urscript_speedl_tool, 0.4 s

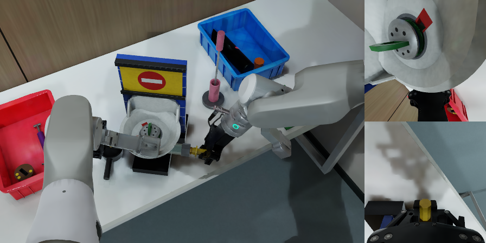R 57 770 439, -38 92 5, -13 0 -99, 15. L -189 771 470, -2 88 47, -12 46 -88, 16. Camera 830, 0 83 56, 100 0 0

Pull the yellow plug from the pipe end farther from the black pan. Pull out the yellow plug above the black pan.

speedl(in_tool([0.119, -0.080, -0.005, 0.00, 0.65, 0.08]), a=5) # right
rq_move(255) # right
speedl(in_tool([-0.042, 0.028, -0.066, 0.01, -0.01, 0.01]), a=5) # left
rq_move(255) # left
